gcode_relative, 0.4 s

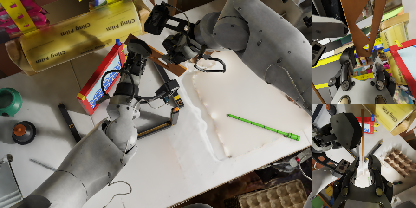R 549 -175 260, 31 49 -82, 69 -71 -17, 26. L 596 -108 257, 84 -53 -8, 12 33 -94, 44. Camera 200 2 1063, 28 -12 -95, -39 -92 0

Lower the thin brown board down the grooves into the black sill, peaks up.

T1 G91 G1 X2.5 Y4.1 Z-8.0 A0.0 B0.0 C0.0 S22.3
T2 G91 G1 X0.0 Y0.0 Z0.0 A0.0 B0.0 C0.0 S33.5
